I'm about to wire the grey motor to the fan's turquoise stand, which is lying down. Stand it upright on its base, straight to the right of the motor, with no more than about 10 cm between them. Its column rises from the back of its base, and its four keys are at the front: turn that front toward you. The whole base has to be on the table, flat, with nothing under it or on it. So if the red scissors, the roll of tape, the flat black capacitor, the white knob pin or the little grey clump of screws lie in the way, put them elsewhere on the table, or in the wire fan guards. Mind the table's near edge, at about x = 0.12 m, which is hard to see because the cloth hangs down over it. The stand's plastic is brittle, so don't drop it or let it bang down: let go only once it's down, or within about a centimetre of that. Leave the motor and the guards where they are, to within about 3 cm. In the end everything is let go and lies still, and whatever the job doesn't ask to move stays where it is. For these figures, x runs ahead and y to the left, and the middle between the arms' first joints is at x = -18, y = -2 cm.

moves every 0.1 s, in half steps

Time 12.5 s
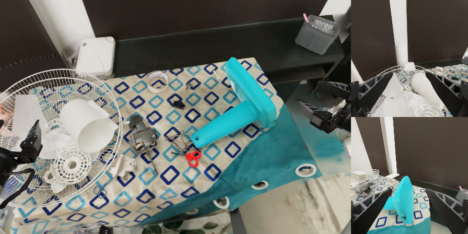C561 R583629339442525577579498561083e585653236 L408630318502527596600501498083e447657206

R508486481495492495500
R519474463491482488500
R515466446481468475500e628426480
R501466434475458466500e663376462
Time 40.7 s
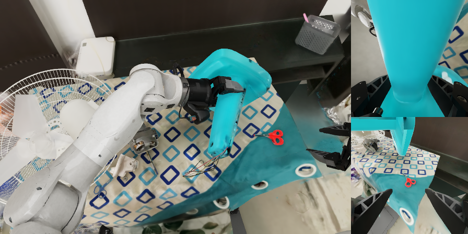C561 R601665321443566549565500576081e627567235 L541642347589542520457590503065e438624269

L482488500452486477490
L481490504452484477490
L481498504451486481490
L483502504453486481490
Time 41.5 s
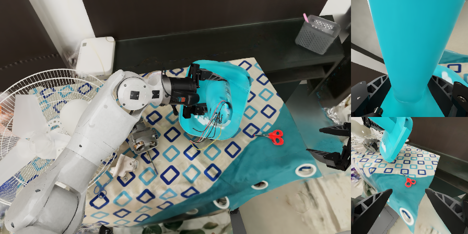C561 R601665321443566549565500576081e627567235 L532645351592534517486572432065e438627267

L490522510451482491490
L491528512451480491490
L491534510452480493490
L491538510454478494490
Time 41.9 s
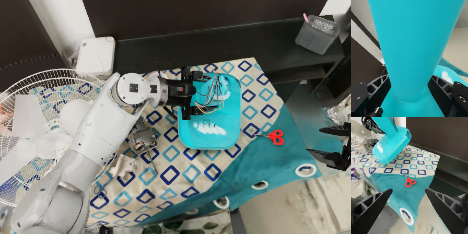C561 R601665321443566549565500576081e627567235 L529652354591537519502543410065e441628267

L493544513454476496490e522516495
L495548513454476496490
L496546509460478497490
L496544509464480498490
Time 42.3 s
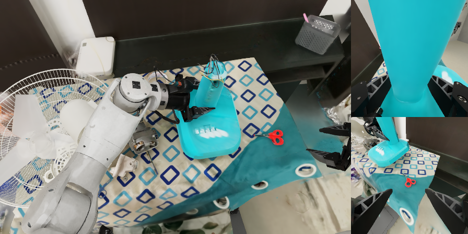C561 R601665321443566549565500576081e627567235 L527662356588543522517515403065e444630267

L500532508474484498490
L503522505482488498490
L506508501492496498490
L509500498
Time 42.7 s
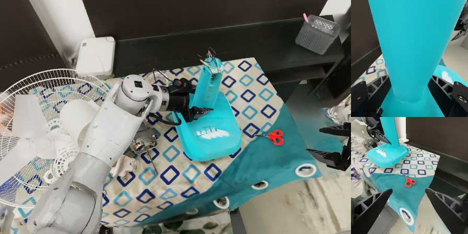C561 R601665321443566549565500576081e627567235 L526668357585547523527500404065e446631267

L509492498
L507494497
L507494497
L509494498
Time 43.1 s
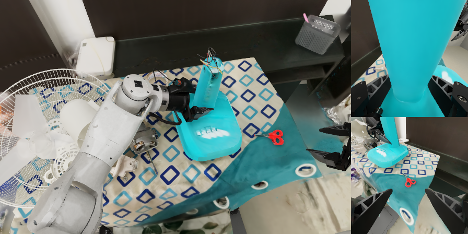C561 R601665321443566549565500576081e627567235 L526667357585547523526500404065e446630267

L507496497
L505496497
hold
hold
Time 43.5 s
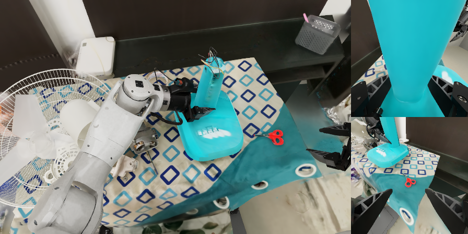C561 R601665321443566549565500576081e627567235 L527667357586546523526500403065e446630267

hold
hold
L498514500500500498490
L498524500
L498536500500500498490
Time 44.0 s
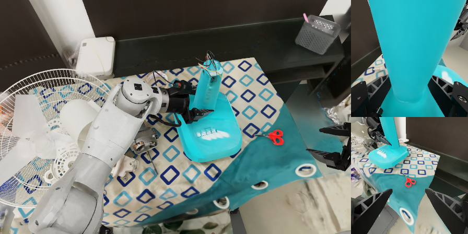C561 R601665321443566549565500576081e627567235 L526670357586545523526501403065e447631267

L502538500
L502534500
L500528500
L502520500
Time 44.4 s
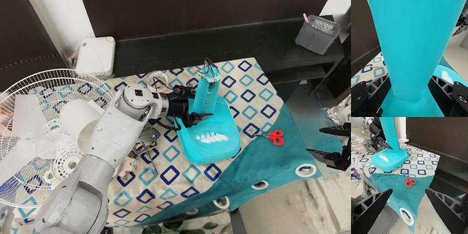C561 R601665321443566549565500576081e627567235 L526675357587544523525501403065e449632267

L502520500
L502512500
L502506500
L500504500
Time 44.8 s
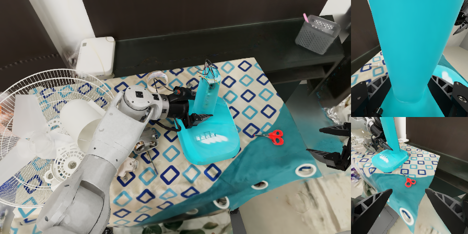C561 R601665321443566549565500576081e627567235 L526677357587544523525501403065e450631267

L500504500
L500504498
L500504498
L500504500
L498506500
L500504500
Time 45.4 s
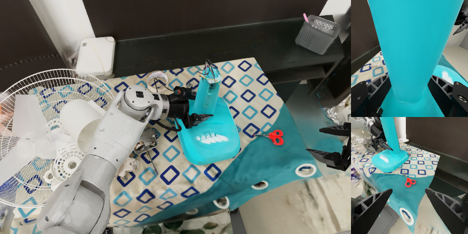C561 R601665321443566549565500576081e627567235 L527677357587544523525501403065e450631267

L500504500
hold
L500504500500500500518
L498504500500500500518
L498504498500500500516
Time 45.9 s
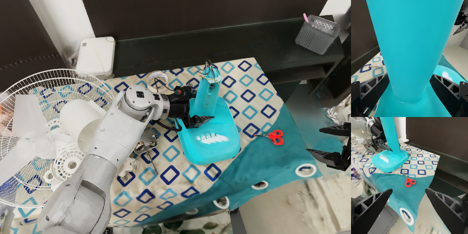C561 R601665321443566549565500576082e627567235 L527677357587544523525501403080e450631267

L496504499
L496502499
L496502499
hold
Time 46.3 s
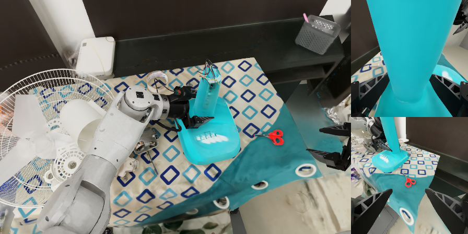C561 R601665321443566549565500576082e627567235 L527677357587544523525501403081e449632267

L484480496
L471458493
L457430490
L455414483
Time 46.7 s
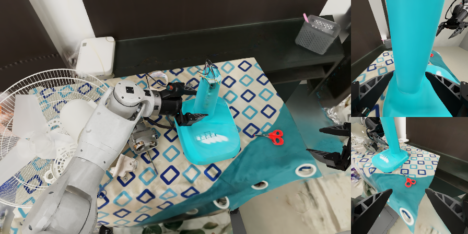C561 R601665321443566549565500576082e627567235 L519668356586545523526501403081e442632264

L441402478
L434396473
L425392468
L424390466
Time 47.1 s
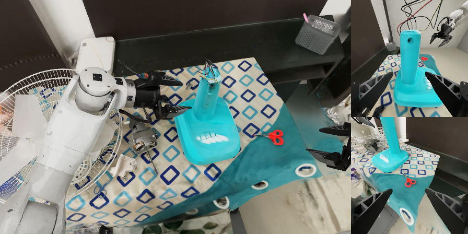C561 R601665321443566549565500576082e627567235 L505648350587544523526500403081e428629260

L439412472e458488478
L458434478e475492486
L482470488
L495490497
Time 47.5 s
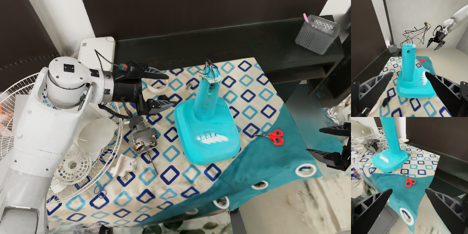C561 R601665321443566549565500576082e627567235 L497638347587544524526501403081e422627257

hold
hold
hold
hold
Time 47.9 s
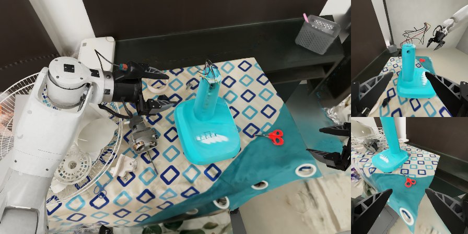C561 R601665321443566549565500576082e627567235 L497637347587544523525501403081e422627257

hold
hold
hold
hold
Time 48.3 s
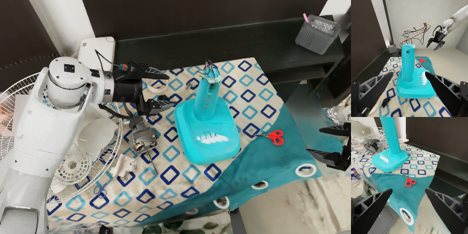C561 R601665321443566549565500576082e627567235 L497637346587544523525501403081e423627257

hold
hold
hold
hold
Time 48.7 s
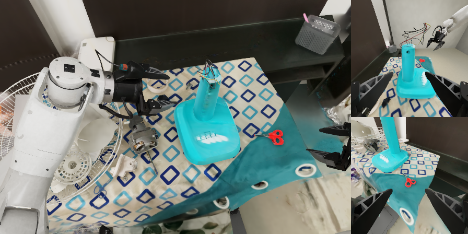C561 R601665321443566549565500576082e627567235 L497637346587544523525501403081e423627257

done
